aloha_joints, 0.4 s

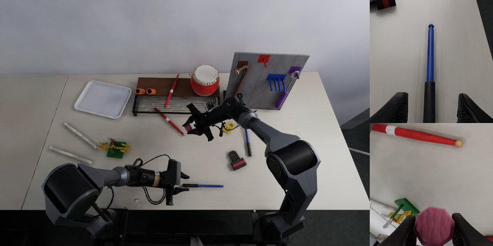R joints 26 115 -79 53 51 36, 347 8 125, 1 69 -73, -66 -54 -52, 29. L joints -40 99 -20 63 -46 -20, 134 16 66, 0 -80 -60, -100 1 0, 38. Camera 0 0 850, 45 3 -89, 2 -100 -2
[-0.698, 1.723, -0.351, 1.104, -0.799, -0.341, 0.40, 0.447, 2.004, -1.371, 0.927, 0.890, 0.621, 0.31]

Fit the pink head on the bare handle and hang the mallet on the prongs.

[-0.693, 1.731, -0.363, 1.118, -0.800, -0.354, 0.41, 0.425, 1.983, -1.346, 0.956, 0.922, 0.645, 0.00]
